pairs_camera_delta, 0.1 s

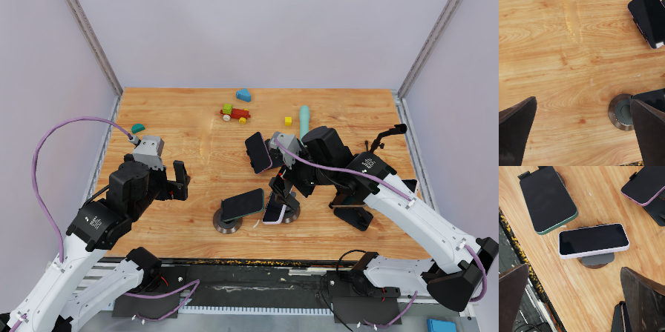R 93 48 804, -61 8 79, 48 -75 45, 91. L -204 24 810, 23 -51 83, 97 13 -18, 91. Camera 959, -1 -51 -86

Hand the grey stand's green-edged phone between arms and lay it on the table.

R: position x=-43 y=+1 z=+6 rotation rx=-0.2 ry=-5.7 rz=-13.0
